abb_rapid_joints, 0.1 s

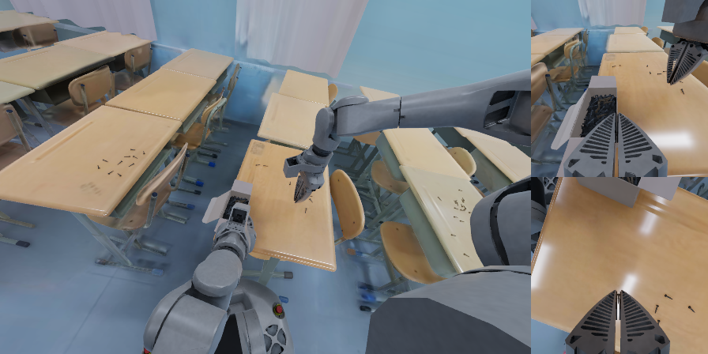R joints 63 -66 -139 -118 26 -43 50, 428 -320 43, -1 0 -100, 100 -4 -1, 5. L joints 82 1 44 -138 16 58 10, 380 -103 55, 73 -34 -60, -43 -90 0, 2. Base. Head -18 48. Camera 54 8 613, 63 -29 -72, -26 -95 17
T_ROB_R: MoveAbsJ [62.9,-66.3,-138.8,-117.5,25.5,-43.0,49.5], vmax, fine, tool0;
T_ROB_R: g_MoveTo 5.0;
T_ROB_L: MoveAbsJ [81.8,1.0,44.1,-138.4,16.3,58.4,10.0], vmax, fine, tool0;
T_ROB_L: g_MoveTo 2.2;
Set_base [0.0,0.0,0.0];
Set_head [-17.8,47.7];

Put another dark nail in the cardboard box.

T_ROB_R: MoveAbsJ [62.7,-64.4,-136.5,-117.7,28.6,-45.1,49.6], vmax, fine, tool0;
T_ROB_R: g_MoveTo 0.0;
T_ROB_L: g_MoveTo 0.0;
Set_head [-17.8,47.6];
